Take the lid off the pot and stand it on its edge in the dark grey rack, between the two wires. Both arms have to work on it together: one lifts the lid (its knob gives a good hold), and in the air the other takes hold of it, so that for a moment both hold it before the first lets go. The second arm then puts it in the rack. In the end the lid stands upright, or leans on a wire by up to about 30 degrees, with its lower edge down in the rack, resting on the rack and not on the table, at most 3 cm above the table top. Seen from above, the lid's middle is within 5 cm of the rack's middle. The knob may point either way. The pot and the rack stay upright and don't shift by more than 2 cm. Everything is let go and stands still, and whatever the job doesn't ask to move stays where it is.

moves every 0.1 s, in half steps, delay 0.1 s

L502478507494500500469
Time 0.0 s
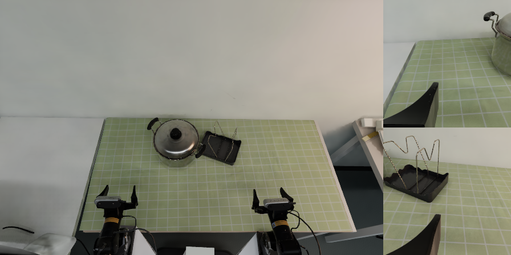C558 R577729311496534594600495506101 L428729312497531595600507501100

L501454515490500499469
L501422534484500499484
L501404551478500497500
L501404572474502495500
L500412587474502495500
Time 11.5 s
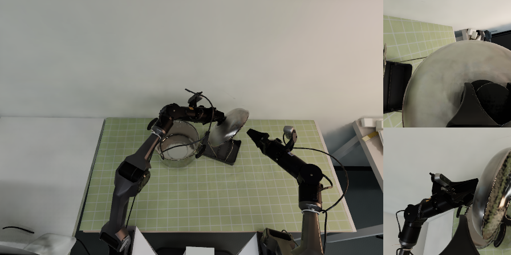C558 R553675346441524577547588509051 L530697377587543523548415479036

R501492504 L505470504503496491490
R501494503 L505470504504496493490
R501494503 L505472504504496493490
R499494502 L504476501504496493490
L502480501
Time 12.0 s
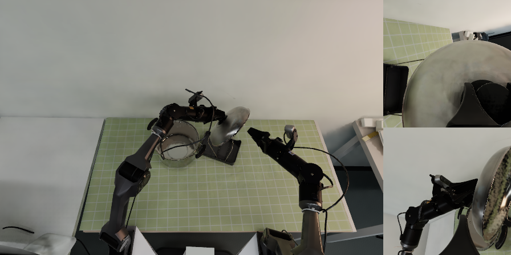C558 R554674346441523578546588509051 L531695378588541524546414479036

L500486500
L499492497
L499496497
hold
hold
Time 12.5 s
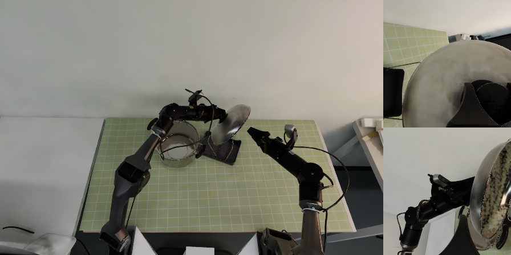C558 R553674346441522577546588510051 L531693378588539526545413478036

hold
hold
hold
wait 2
R478512514502498501500
R459524528
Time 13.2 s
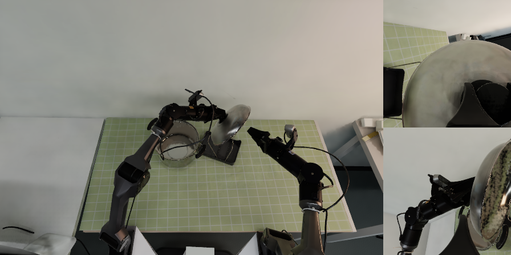C558 R553674346441522577546588510051 L531693378588539526545413478036

R446532545
R450538555499504502500
R454536554
R464530543
R474522538
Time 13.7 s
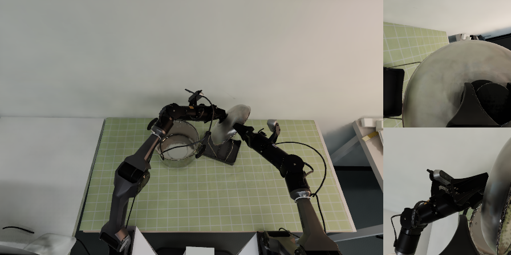C558 R541679355438521575545589512051 L531693378588539526545413478036

R480514533
R483508530
R485504525
R489504520
R492502516
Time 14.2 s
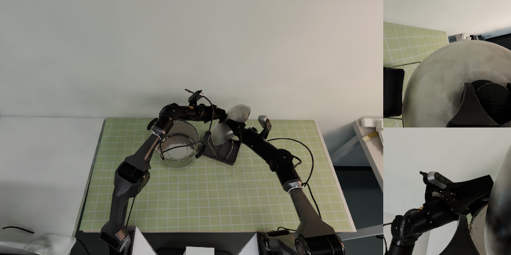C558 R537682360439522576545589511051 L531693378588539526545413478036

R492502516
R492502516
R490502516
R494502511
R498500506
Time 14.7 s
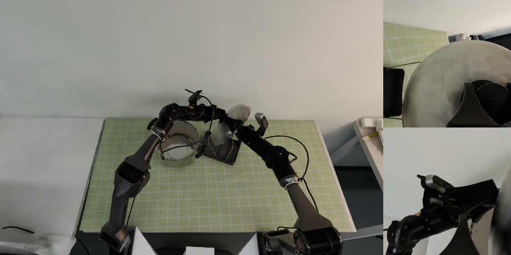C558 R535683364439522576545589511051 L531693378588539526545413478036

hold
hold
hold
R502500501503502499460
R502500501503502499460
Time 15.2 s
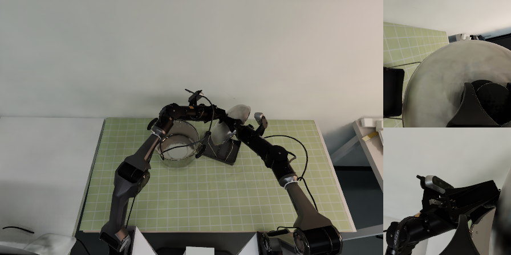C558 R535683365440522577545589510051 L531693378588539526545413478036

R502500501501500498465
R501502498500500500484
R499500497498500506488
R499500497499500504488
R499500497497500503488
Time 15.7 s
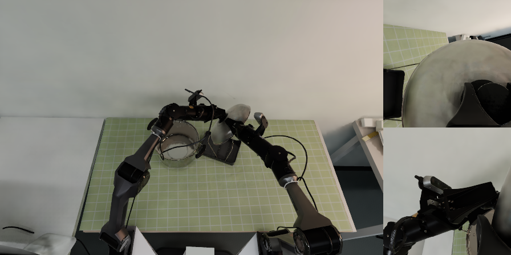C558 R535684365441522578548587512013 L531693378588539526545414477036

hold
hold
hold
hold
hold
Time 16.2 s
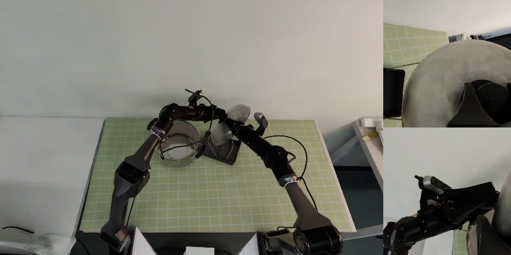C558 R535684365441522577547587511013 L531693378588539526545413478036

hold
hold
hold
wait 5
L500498500500502500530
L500498500500500500530
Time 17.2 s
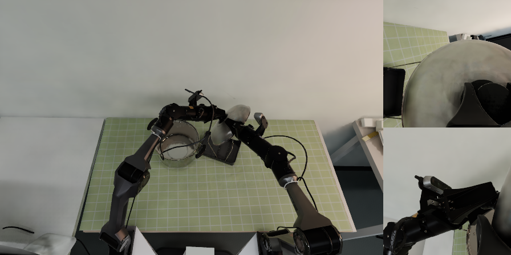C558 R535684365441522577547588511013 L531693378588539526545413478038

L500500500500500500524
R500498500507498492490 L497514501499500504505
R500498500507498492490 L497520503
R500498500506498494490 L497520503
R500498500504498495490 L497518503
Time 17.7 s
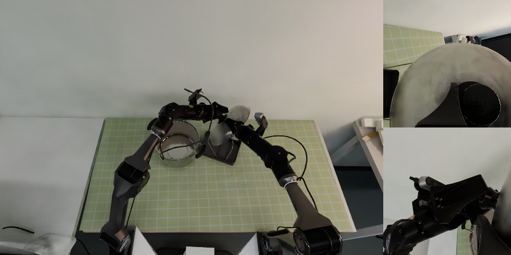C558 R535684365440522577544589509013 L531690378589537526543412478064

L497516503
L499512504
L480500497502496501500
L461490491504490499500
R509510503498500495490 L444470485510484495500
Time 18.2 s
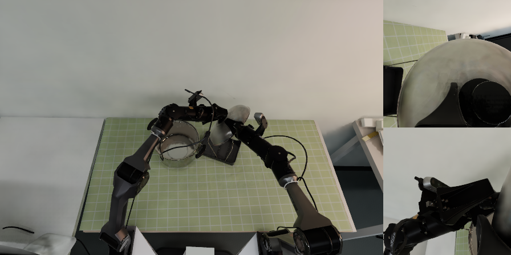C558 R535684365440522577545588510013 L530694377588540525545413479064

R516518508494500492490 L431444487514480490500
R518520508492500493490 L437438491514482490500
R518542517487496489490 L443430493512484489500
R514562520483492488490 L448424493510488491500
R512568521483490488490 L454428493508490490500
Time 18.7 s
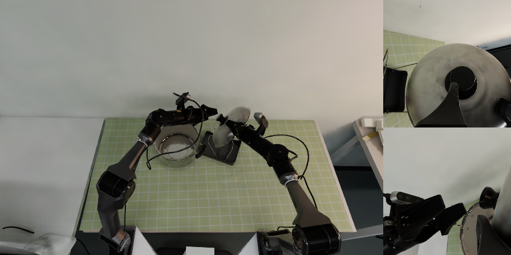C558 R536689365439529574551586508013 L519685373586535537544413478064

R510576520481490487490 L458428492506492489500
R510580520482488485490 L463432491503494491500
R510570520484490486490 L469442492501496492500
R511570518484492486490 L481458494500498494500
R511564518485492488490 L489472494
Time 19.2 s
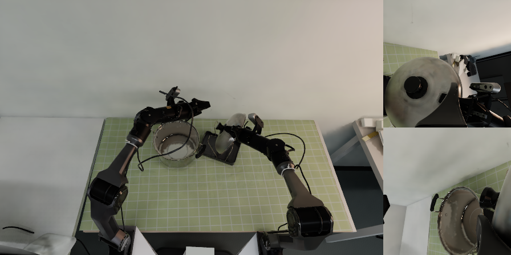C558 R537705368436544563559581502013 L512673372586529542541412477064

R509560518487494489490 L493484496
R509550516488496492490 L494486498
R508540513492498493490 L494488498
R509532511493498496490 L495488496
R509526511495500496490 L496488499
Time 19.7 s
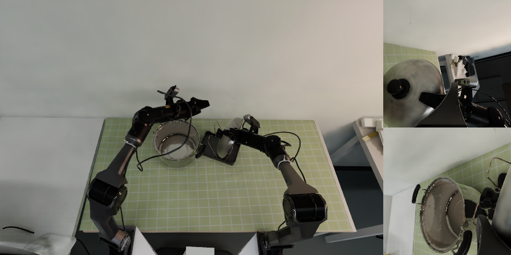C558 R538716370436554555564577499013 L511672372586529542540411477064

R509522511495500496490 L498490499
R507520511498500495490 L498494499
R508520509497500497490
R508520509497500497490
R508518509
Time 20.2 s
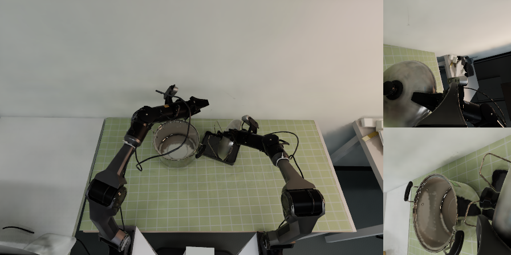C558 R538720371436557552566575498013 L511671372586528542540411477064

R508512509
R508506509
R508502507
R506502506
R506500506
R506500506
R506500506
R504500506
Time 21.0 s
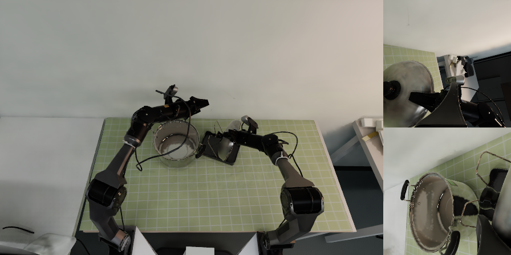C558 R538722371437558551567574498013 L511671372586528542540411477064

R502500505
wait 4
R504506501498500499490
R503512503
R503516503
R504518501
R502516501
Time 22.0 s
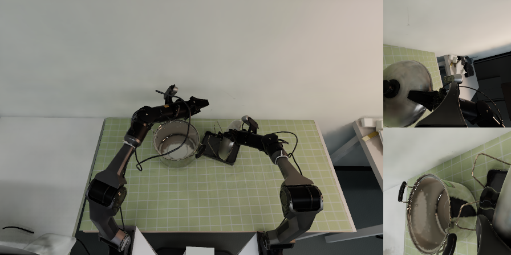C558 R539724372437559551567574497013 L511671372586528542540411477064

R501518498
R501522496
R500524494
R500524494
R500524494
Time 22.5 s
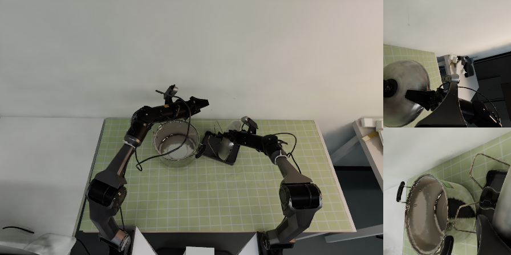C558 R539726373437558551567574498013 L511671372586528542540411477064

R500524494
R501526492
R501530492
R501534492495502496490
R503538492494502498490
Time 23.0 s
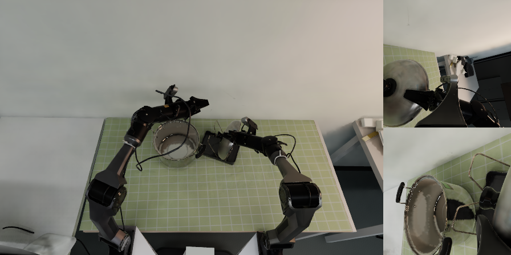C558 R539726373436557552566575500013 L511671372586528542540411477064

R501542490492500497490
R501546490492500497490
R500500500500500500490
R500500500
R501504498
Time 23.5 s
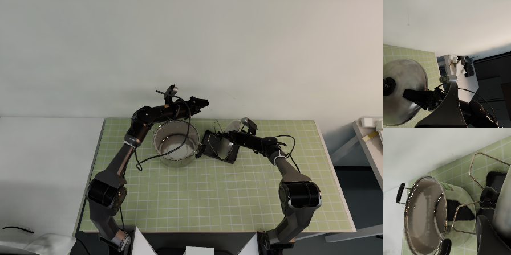C558 R539727374436555553566575501013 L511671372586528542540411477064

R503506499
R503506499
R501504498501500498524
R498502499501500498524
R496500499501500498518
R493498496
